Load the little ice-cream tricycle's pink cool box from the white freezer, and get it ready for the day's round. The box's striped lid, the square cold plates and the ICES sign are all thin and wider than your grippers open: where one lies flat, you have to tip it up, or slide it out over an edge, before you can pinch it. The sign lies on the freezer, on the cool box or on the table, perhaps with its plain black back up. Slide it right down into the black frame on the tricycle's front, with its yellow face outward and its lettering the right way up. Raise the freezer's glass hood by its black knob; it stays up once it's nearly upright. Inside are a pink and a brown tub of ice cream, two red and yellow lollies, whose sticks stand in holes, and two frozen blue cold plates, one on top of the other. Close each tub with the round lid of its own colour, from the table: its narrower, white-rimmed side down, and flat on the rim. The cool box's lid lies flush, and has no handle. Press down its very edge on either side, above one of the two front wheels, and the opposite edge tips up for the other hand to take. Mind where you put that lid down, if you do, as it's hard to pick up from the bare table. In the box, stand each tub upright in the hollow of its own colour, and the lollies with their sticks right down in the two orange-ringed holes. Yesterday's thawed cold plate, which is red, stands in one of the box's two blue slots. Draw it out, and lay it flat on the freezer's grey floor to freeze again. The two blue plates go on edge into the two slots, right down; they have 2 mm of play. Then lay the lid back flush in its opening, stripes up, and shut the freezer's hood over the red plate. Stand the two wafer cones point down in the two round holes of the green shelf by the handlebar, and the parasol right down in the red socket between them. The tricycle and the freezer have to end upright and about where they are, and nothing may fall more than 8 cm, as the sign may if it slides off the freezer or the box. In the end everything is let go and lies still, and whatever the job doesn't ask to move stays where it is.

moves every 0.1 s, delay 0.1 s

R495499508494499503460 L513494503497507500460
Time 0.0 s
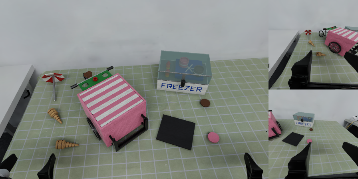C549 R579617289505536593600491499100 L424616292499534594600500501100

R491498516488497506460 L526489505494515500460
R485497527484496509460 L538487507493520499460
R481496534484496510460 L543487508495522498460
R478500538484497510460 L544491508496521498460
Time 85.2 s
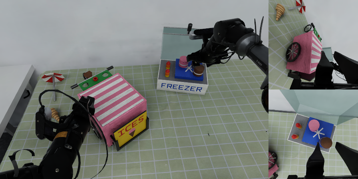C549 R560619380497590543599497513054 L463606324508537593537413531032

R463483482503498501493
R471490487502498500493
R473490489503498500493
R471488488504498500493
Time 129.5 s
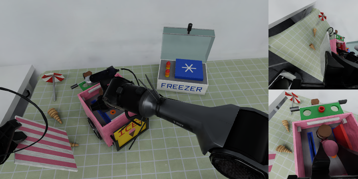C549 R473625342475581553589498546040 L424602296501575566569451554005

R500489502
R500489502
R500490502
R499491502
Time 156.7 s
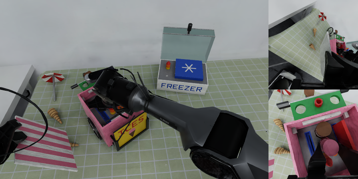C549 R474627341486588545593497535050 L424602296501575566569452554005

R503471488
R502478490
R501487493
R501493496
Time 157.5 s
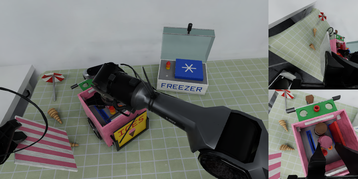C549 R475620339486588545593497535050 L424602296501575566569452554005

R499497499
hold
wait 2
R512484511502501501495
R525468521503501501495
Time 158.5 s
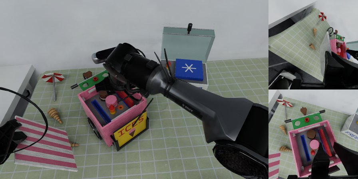C549 R485608347485586549594497535039 L424602296501575566569452554005

R532496533501501500493
R531498533502501501494
R530501535
R530505535503501502500
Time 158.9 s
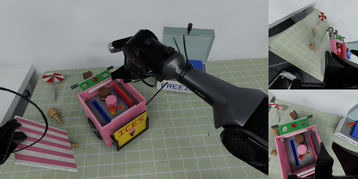C549 R495608355486586549594496534031 L424602296501575566569452554005

R529508534
R530512534
R530514534502501501500
R529517534
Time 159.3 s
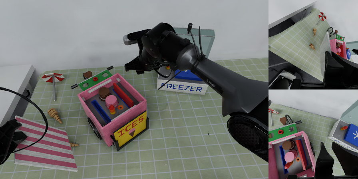C549 R505608365485585551594497533030 L424602296501575566569452554005

R529521534502501500500
R530522534
R529520533502501501500
R530520533503501501500
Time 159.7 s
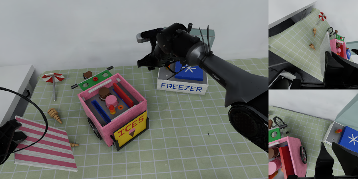C549 R514614374486584552595496532030 L424602296501575566569452554005

R529518534503501501500
R528518532503501501500
R520514524
R517512520503501501500
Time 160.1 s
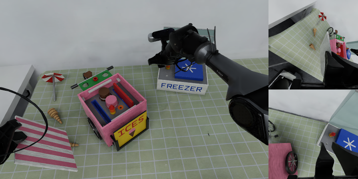C549 R525620383486583553595496530030 L424602296501575566569452554005

R515510519503501501500
R514509518503501502500
R514510517
R513509515
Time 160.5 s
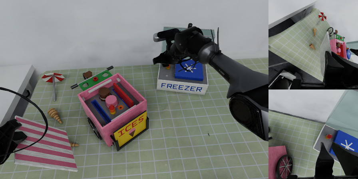C549 R528621387486583555595496530030 L424602296501575566569452554005

R510508513
R509507512
R509507512
R509507512502501501500
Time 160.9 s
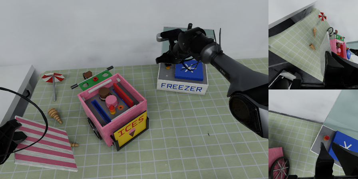C549 R531623389486582555595497530030 L424602296501575566569452554005

R509507511
R507506509
R505505507
R504503507
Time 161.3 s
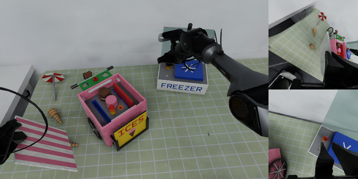C549 R532624390486582555595497530030 L424602296501575566569452554005

R504503506
R504504506
R504504506
R503504505
R502502503
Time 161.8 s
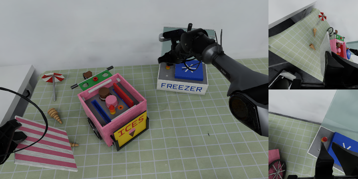C549 R533625391485582556596497529030 L424602296501575566569452554005

hold
hold
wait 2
R498505504
R497510507
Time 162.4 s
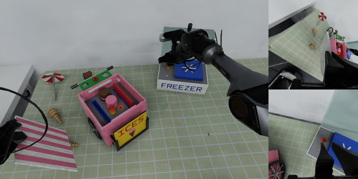C549 R533625392485581557596497529030 L424602296501575566569452554005

R497511506
R497512504
R498510504
R498508504
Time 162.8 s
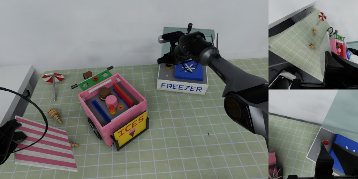C549 R533628394485581557596497529030 L424602296501575566569452554005

R498508504
R498508504
R498509503
R499507500
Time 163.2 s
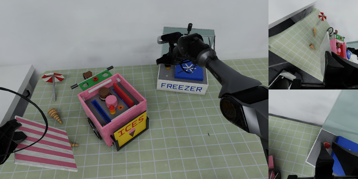C549 R532630397485580558596497529030 L424602296501575566569452554005

R500505498
R500503497
R500503497499500499495
R500503496499500499495
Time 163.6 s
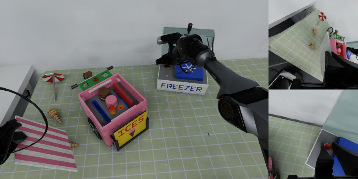C549 R532631398485580558596497529028 L424602296501575566569452554005

R500503496499500499493
R499500498499500500493
R499496500500500500493
R499496500501500500493
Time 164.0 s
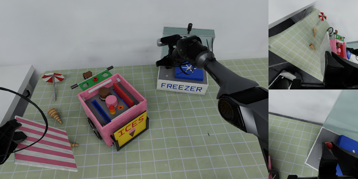C549 R532632397485581557596497529019 L424602296501575566569452554005

R500498499500500500493
R500499499500500500495
R500498500500500500495
R500498500500500500507
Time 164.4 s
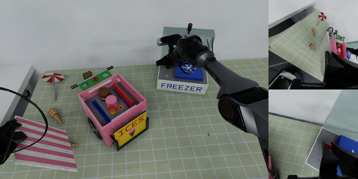C549 R532633397485581556596497529019 L424602296501575566569452554005

hold
hold
hold
R500485499
R500471499
